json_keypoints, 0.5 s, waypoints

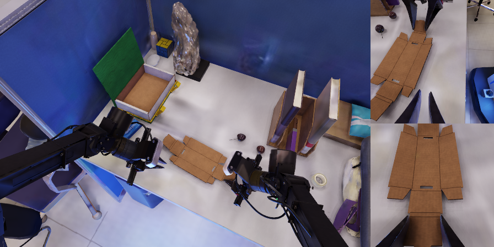R 436 -151 23, 22 68 -70, 96 -29 2, 41. L 400 57 78, 6 -79 -60, -99 0 -11, 13. Camera 166 -77 747, 50 13 -86, 24 -97 0
{"right": {"points": [409.4, -232.8, 106.9, 406.8, -142.2, 22.5, 465.3, -160.1, 23.6]}, "left": {"points": [392.6, 152.3, 150.8, 384.0, 57.1, 76.5, 416.6, 56.9, 80.2]}}

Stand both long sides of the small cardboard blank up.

{"right": {"points": [419.4, -238.5, 105.4, 398.0, -150.9, 22.7, 445.6, -152.3, 22.7]}, "left": {"points": [392.5, 152.3, 150.8, 383.3, 57.0, 76.4, 417.3, 57.0, 80.2]}}
